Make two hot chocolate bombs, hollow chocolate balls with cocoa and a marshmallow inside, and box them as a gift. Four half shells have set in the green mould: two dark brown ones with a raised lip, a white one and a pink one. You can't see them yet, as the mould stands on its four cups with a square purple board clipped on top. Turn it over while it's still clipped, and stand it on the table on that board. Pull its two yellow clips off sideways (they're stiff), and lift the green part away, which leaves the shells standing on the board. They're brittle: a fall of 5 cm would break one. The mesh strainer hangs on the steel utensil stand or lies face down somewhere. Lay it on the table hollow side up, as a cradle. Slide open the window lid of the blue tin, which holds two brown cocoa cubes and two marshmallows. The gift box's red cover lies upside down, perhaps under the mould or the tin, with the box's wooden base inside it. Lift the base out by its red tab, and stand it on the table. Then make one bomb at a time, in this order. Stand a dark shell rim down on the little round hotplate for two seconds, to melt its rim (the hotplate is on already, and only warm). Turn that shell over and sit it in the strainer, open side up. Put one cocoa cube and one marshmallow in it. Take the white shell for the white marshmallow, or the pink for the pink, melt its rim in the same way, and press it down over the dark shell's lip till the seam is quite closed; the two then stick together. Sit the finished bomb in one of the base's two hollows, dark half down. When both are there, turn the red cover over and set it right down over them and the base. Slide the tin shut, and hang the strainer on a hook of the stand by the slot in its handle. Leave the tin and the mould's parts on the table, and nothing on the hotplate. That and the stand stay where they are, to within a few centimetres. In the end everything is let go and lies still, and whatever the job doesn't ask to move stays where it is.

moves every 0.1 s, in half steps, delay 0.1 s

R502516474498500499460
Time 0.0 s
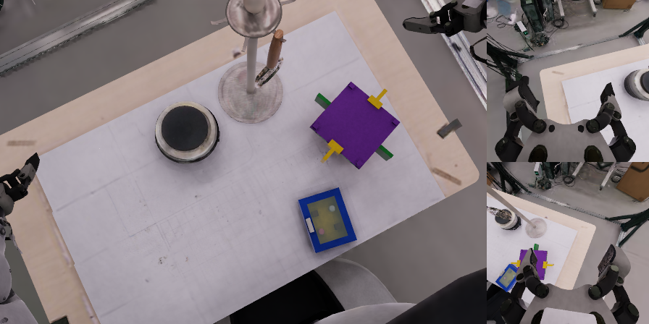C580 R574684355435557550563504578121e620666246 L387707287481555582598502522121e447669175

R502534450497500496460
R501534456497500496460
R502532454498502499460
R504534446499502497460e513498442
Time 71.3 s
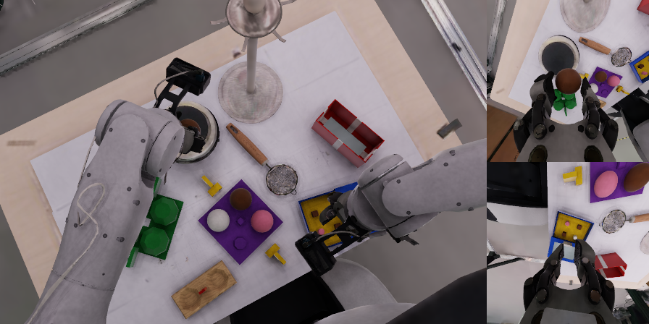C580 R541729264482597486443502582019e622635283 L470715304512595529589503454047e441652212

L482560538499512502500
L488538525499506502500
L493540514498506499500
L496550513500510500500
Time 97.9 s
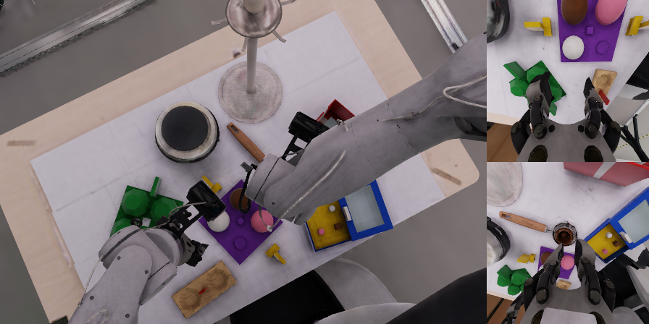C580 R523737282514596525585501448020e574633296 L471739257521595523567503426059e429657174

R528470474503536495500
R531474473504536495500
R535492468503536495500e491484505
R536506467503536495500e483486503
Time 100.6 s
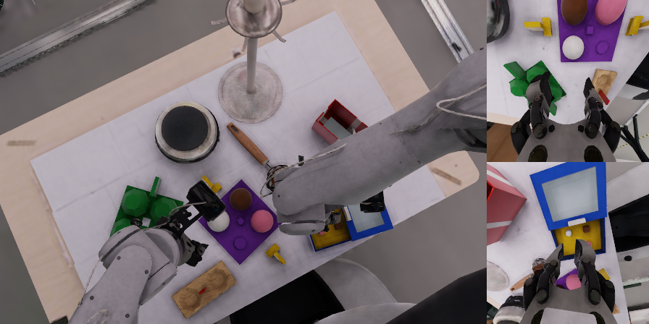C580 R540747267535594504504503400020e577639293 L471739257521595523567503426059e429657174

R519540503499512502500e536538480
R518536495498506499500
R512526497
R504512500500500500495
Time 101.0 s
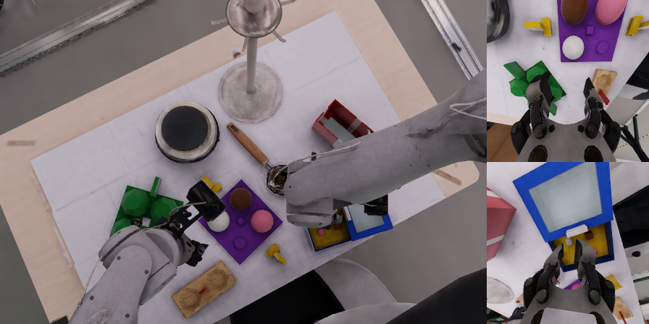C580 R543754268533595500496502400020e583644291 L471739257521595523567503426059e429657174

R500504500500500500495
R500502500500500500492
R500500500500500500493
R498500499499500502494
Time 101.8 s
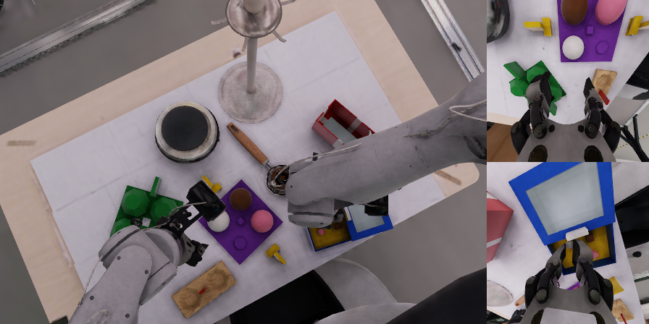C580 R543755268532595500495502400012e583645290 L471739257521595523567503426059e429657174

R493482501
R488466503
R485454504e510488507
R488468505e510494503
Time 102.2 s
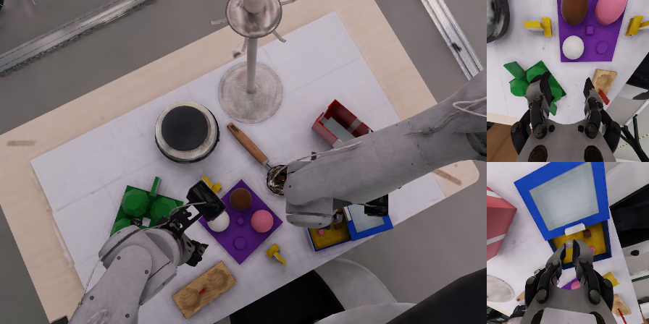C580 R542751267533594500496501400012e583643291 L471739257521595523567503426059e429657174

R494490504
hold
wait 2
R483494512502484501500
R467488522501468503500
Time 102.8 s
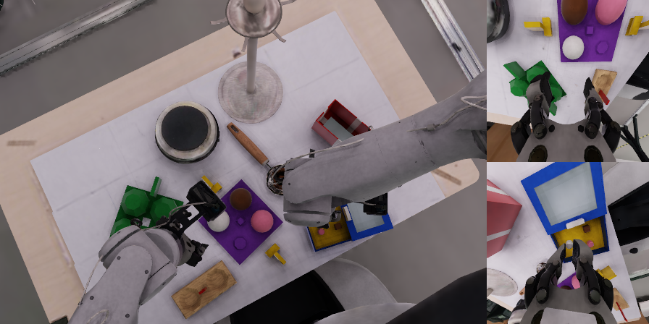C580 R540748268532595501498502400012e584643292 L471739257521595523567503426059e429657174

R458484526500462504500
R460484527501462503500
R460482527501464503500
R458480526499464502500
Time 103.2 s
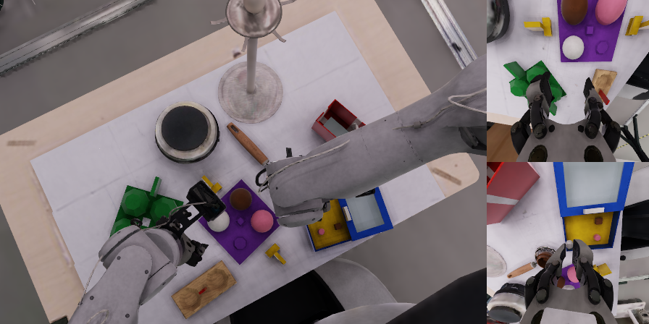C580 R534746272529595507520501402012e579640293 L471739257521595523567503426059e429657174

R459482529501462503500
R457482528500462504500e464468509
R458484526500464504500e464466509
R458484531501464503500
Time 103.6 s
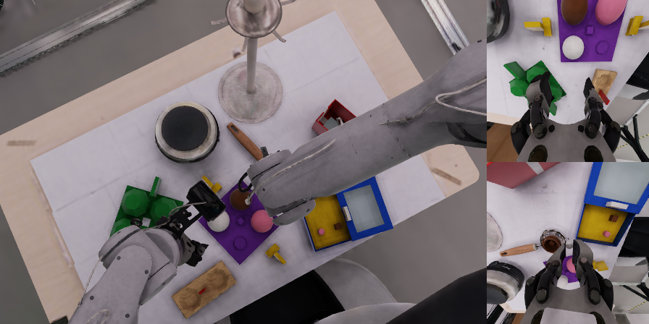C580 R526742276524596514549501413012e572635294 L471739257521595523567503426059e429657174

R460496527501462503500
R458504526501462503500
R474524516501472503500
R488538510501482503500
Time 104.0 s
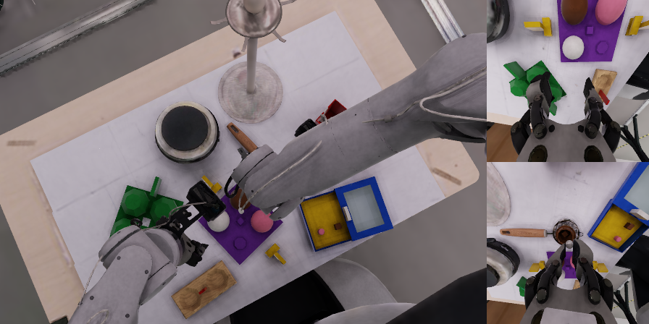C580 R519742281517597519570502428012e566632295 L471739257521595523567503426059e429657174

R503538499498492499500
R504528497
R501514498500498500514
R501506498501498498508
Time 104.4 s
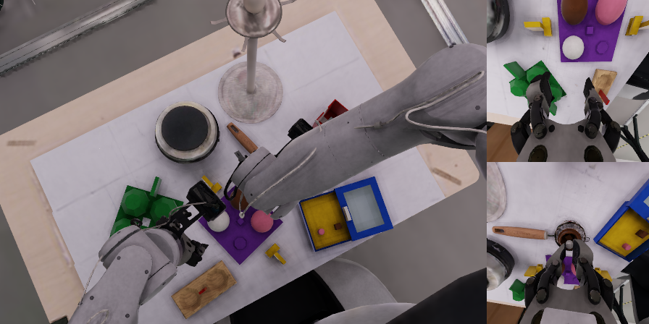C580 R518748282515597520574502432014e564635293 L471739257521595523567503426059e429657174

hold
hold
hold
hold
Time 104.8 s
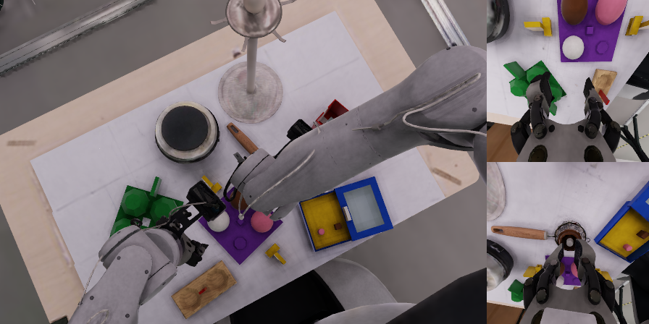C580 R518748282515597520574502433020e564635293 L471739257521595523567503426059e429657174

hold
R503470499
R502440501
R495454506e522482513
R492482507e515498505
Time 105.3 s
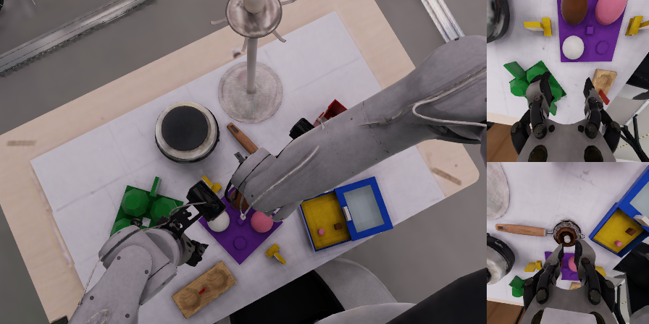C580 R519742282517597520574501433020e565632294 L471739257521595523567503426059e429657174

hold
hold
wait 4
R530494499 L515502510500504500500
R559490498 L530506517500510500500
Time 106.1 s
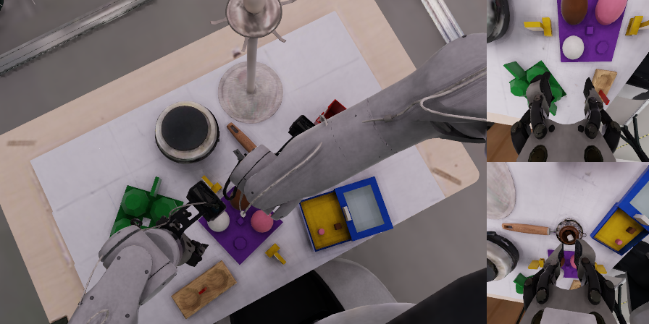C580 R519741282516597520574502433020e568632295 L471739257521595523567503426059e429658175

R548494501 L524504514500508500500
R550494502 L524504514500510500500
R560490500 L534508521500514500500
R570490498 L540506524500514500500
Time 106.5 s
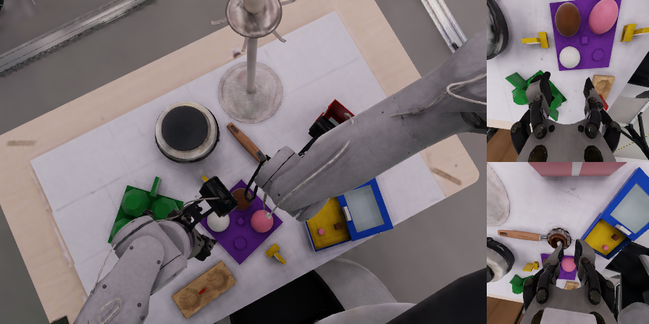C580 R529739281516597520574502433020e576630297 L477740261523595521562503421059e432659179

R568490498 L522502513500508500500
R572490499 L505502504
R570490498e570490498
R570490498e572490495
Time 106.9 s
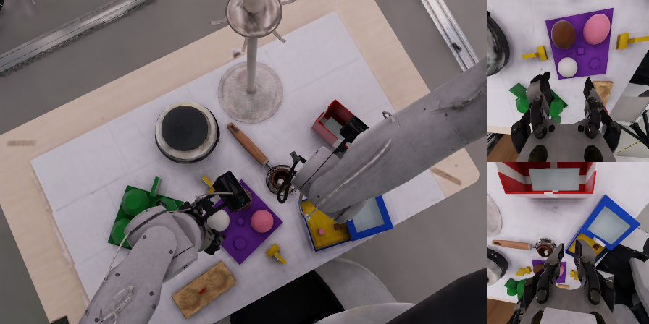C580 R543737281516597521575502433020e587626298 L481741263524595520558503418059e434660182

R570490494
R565492494
R540494500
R533496501
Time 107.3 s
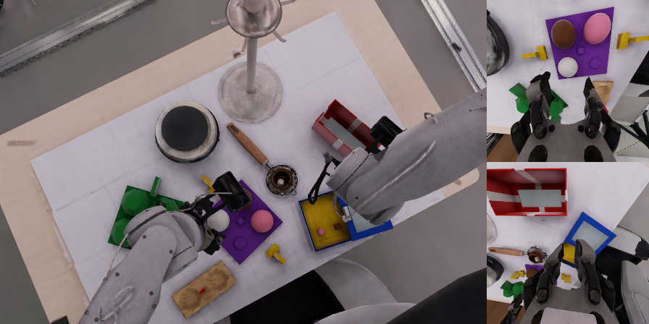C580 R555735280516597520574502433020e599624297 L480741263524595520558503418059e434660182

R531494500
R533496496
R526496497
R521498499
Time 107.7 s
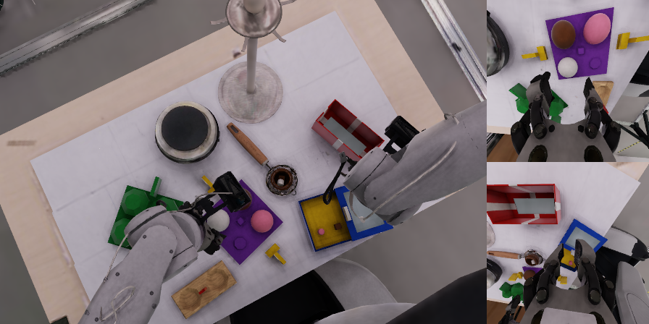C580 R561734280516597521574502433020e605622296 L481741263524595520558503418059e434660183

R518498500
R516498499e524498492
R516498499
R516498499
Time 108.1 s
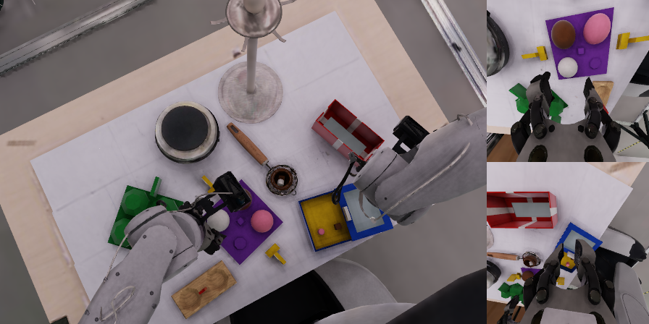C580 R564734280516597521574502433020e609621295 L481741263524595520558503418059e434660183

R512498499
R507500499
hold
hold
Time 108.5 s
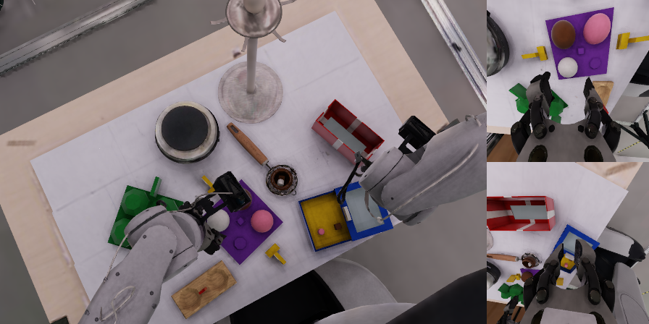C580 R566733280516597520574502433020e611621294 L481741263524595520558503418059e434661183

hold
L505524504
L507548508
L505536503
L505528503
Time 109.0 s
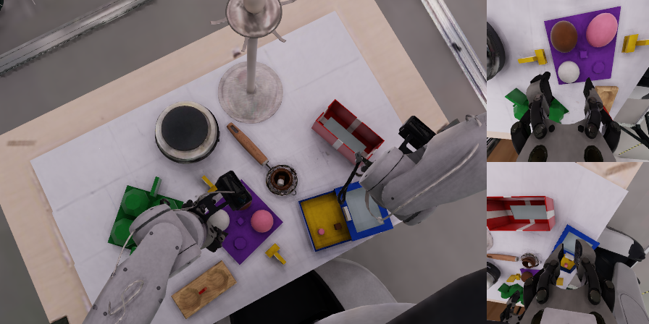C580 R566734280516597520574502433020e611621294 L481746264524595520558503418059e436662184

L508532506
L506526501
L504518500
L503516504
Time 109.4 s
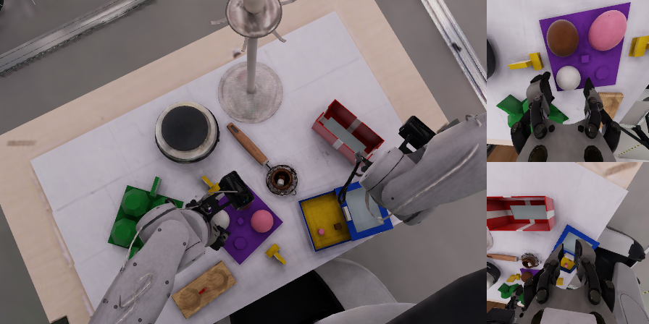C580 R566734280516597520574502433020e611621294 L483751265524595520558503418059e439663186

L502512501499500502495
L500504500499500502495
L500500500500500500490
L497500501500500500490
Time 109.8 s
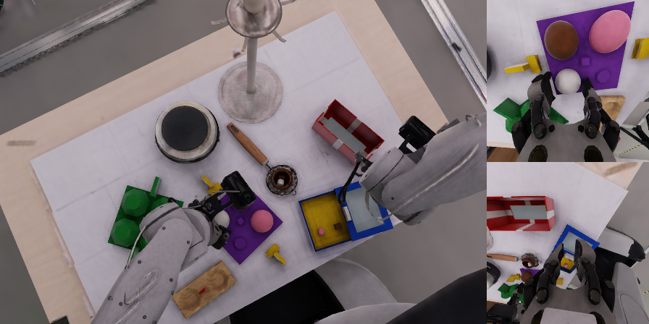C580 R566734280516597520574502433020e611621294 L483753265524595520557503418054e440663187

L498500499500500500490
L498500499500498500490
L498500499500498500490
L498500499500500500495
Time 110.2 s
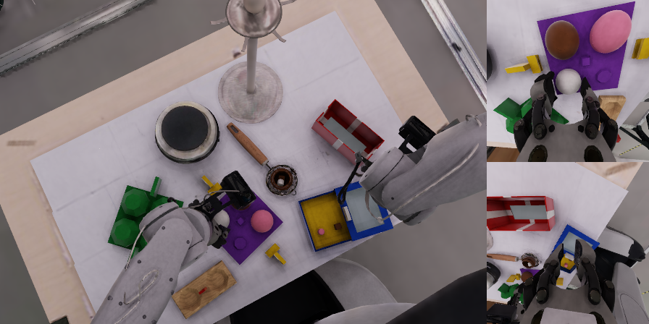C580 R566734280516597520574502433020e611621294 L483753265524595520557503418046e440663187

L498500499500500500495
L498492499500500500495
L498486499500500500505
L500474500
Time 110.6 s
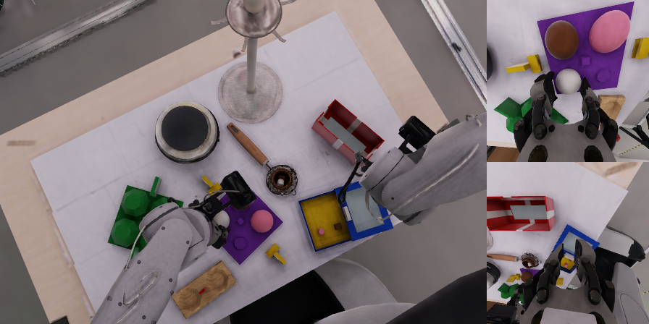C580 R566734280516597520574502433020e611621294 L483752265524595520557503418046e439663187

L498466499
L499476502
L496492503
hold
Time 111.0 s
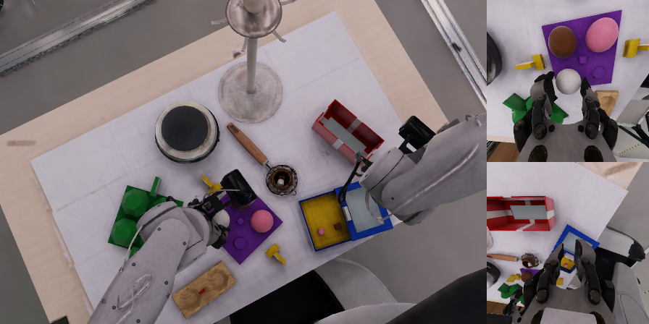C580 R566734280516597520574502433020e611621294 L483748265524595520557503418046e438662186

hold
L489480528500488500500
L477462556500480500500
L473444583500476500500
L470438588500472500500
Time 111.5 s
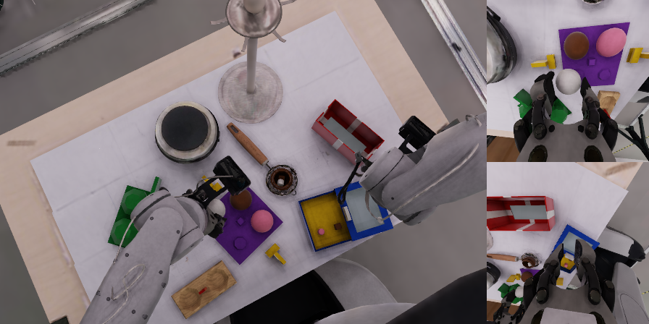C580 R566734280516597520574502433020e611621294 L480743272522595521564502423046e439662189

L470436592503472499500
L469440592502472501500
L472452580502474501500
L478462572501480498500
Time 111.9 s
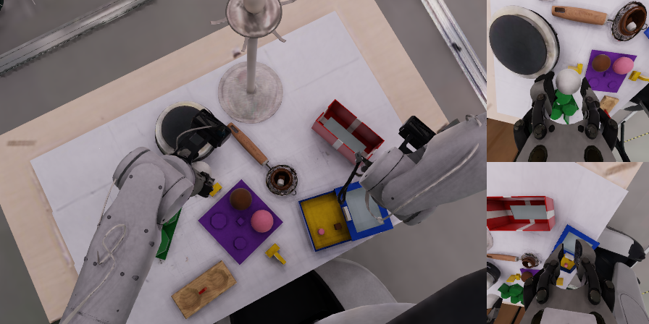C580 R566734280516597520574502433020e611621294 L474732287517595525577503436046e441660199

L478470563500482500500
L476482568500480500500
L477494569500480500500
L476500566500480500500
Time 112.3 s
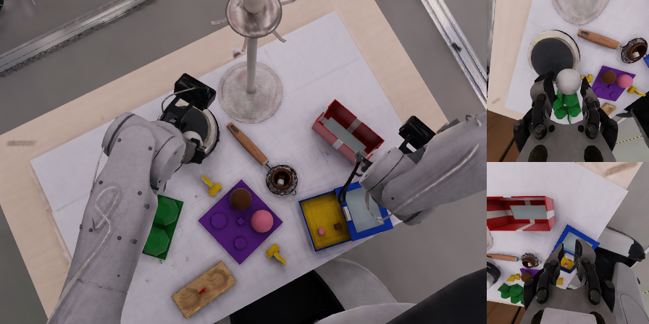C580 R566734280516597520574502433020e611621294 L469727303513595528586503449046e445656210

L486520547500484500500
L491538527500486500500
L496536509498490499500
L498526504
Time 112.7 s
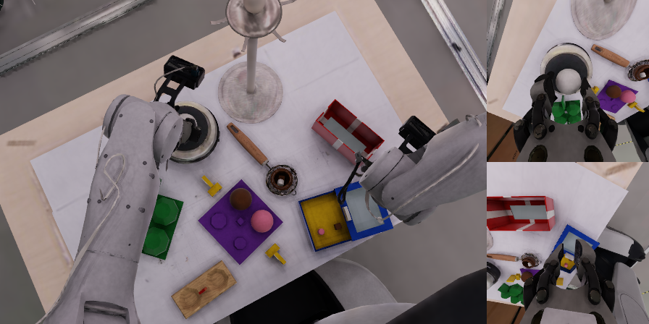C580 R566734280516597520574502433020e611621294 L466731311511595529591502459046e451653218

L499522502
L501520498
L501514498
L502506501500502500514
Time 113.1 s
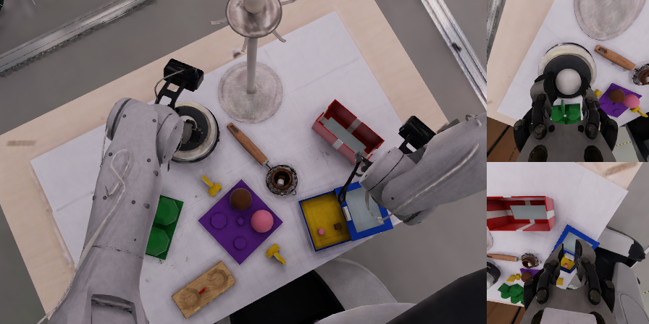C580 R566734280516597520574502433020e611621294 L466735311510595529592502460046e453653219

L501504498500502500509
hold
hold
hold
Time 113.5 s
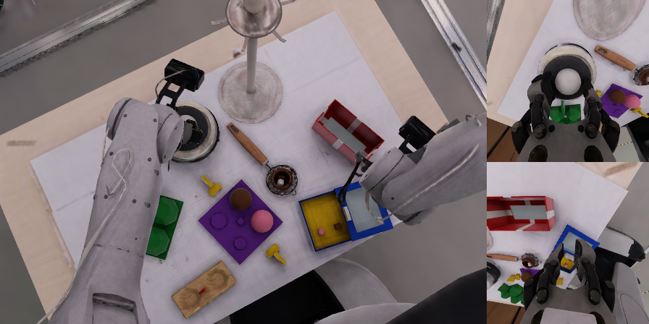C580 R566734280516597520574502433020e611621294 L466736311511595529591502460055e453653219

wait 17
L500500500500500500495
L500500500500500500495
L500500500500500500490
L500500500500500500490
L500500500500500500490
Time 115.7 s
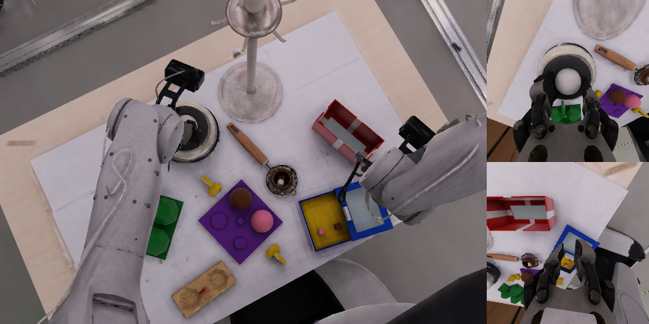C580 R566734280516597520574502433020e611621294 L466736311511595529591502460048e453653219

L500500500500500500490
L500500500500500500495
L500500500500500500495
L500480500500500500495
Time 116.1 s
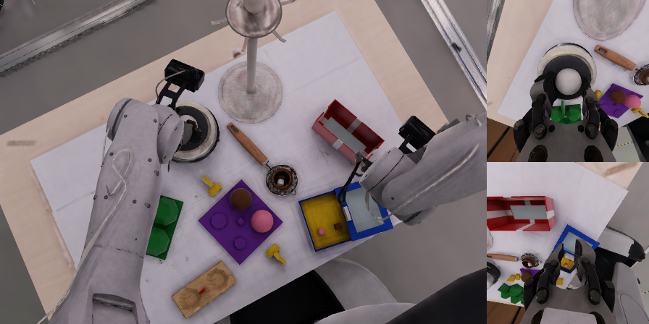C580 R566734280516597520574502433020e611621294 L466736311511595529591502460047e453653219

L500462500500500500505
L501470503
L499490502
hold
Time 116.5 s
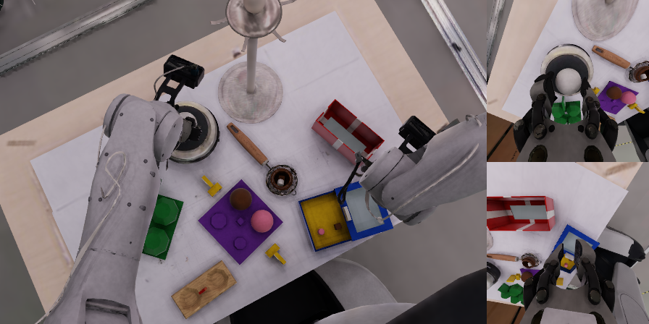C580 R566734280516597520574502433020e611621294 L466731311510595530591503459047e451653218

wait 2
L523488485498508499500
L548478470498518499500
L552478472501520498500
L551480469501522498500
